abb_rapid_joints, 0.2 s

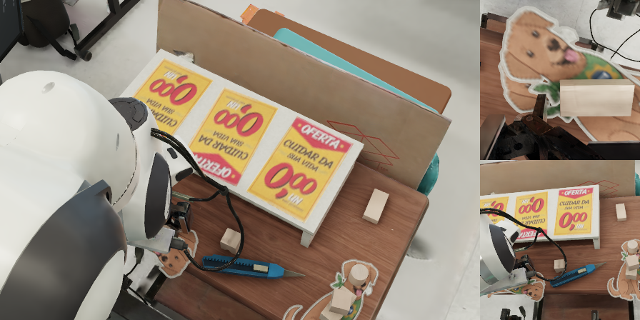R joints -9 23 20 -142 -28 162 15, 443 124 18, -1 0 -100, -32 95 0, 84. Camera 173 -236 962, 43 28 -86, 55 -83 0
MoveAbsJ [-9.1,22.9,19.7,-142.2,-27.6,162.2,15.4], vmax, fine, tool0;
g_MoveTo 83.8;

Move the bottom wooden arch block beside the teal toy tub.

MoveAbsJ [-8.1,22.9,18.8,-142.5,-28.7,163.0,16.6], vmax, fine, tool0;
g_MoveTo 43.3;
